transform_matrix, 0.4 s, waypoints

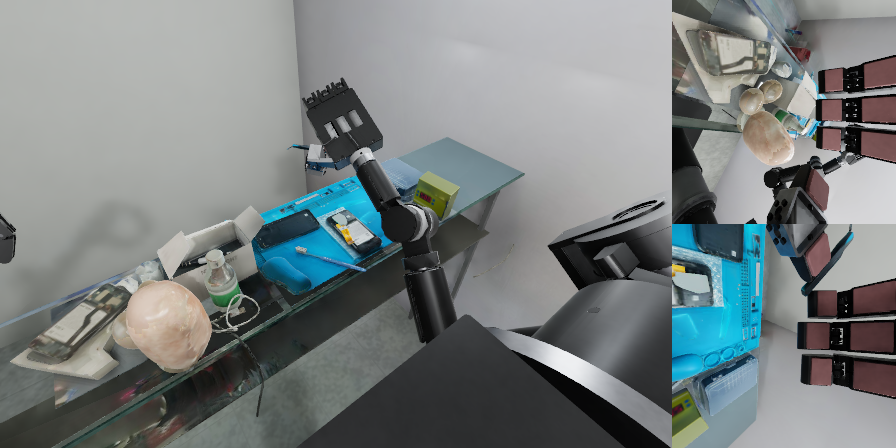R 684 -413 231, 82 47 -31, 55 -79 26, 15, tips -20 94 158, -33 112 142, -40 125 112, -37 145 88. L 588 174 282, -59 -78 19, -74 62 26, 40, tips -21 -99 156, -32 -139 155, -37 -159 131, -36 -177 103. Base. Head -36 41. Camera 96 -37 595, 61 -44 -66, -58 -81 0
right matrix: 0.118 0.554 0.824 0.684 0.388 -0.790 0.475 -0.413 0.914 0.264 -0.308 0.231; gripper: 0.015; thumb: -0.020 0.094 0.158; index: -0.033 0.112 0.142; middle: -0.040 0.125 0.112; ring: -0.037 0.145 0.088
left matrix: 0.320 -0.738 -0.595 0.588 -0.017 0.623 -0.782 0.174 0.947 0.260 0.187 0.282; gripper: 0.040; thumb: -0.021 -0.099 0.156; index: -0.032 -0.139 0.155; middle: -0.037 -0.159 0.131; ring: -0.036 -0.177 0.103
base: 0.000 0.000 0.000
head: -0.632 0.722

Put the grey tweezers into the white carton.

right matrix: 0.258 0.645 0.720 0.701 0.278 -0.763 0.584 -0.378 0.925 0.049 -0.376 0.262; gripper: 0.014; index: -0.033 0.113 0.142
left matrix: 0.321 -0.737 -0.594 0.588 -0.018 0.623 -0.782 0.174 0.947 0.261 0.187 0.282; gripper: 0.039; thumb: -0.020 -0.099 0.156; middle: -0.037 -0.160 0.131
base: 0.000 0.000 0.001
head: -0.629 0.720
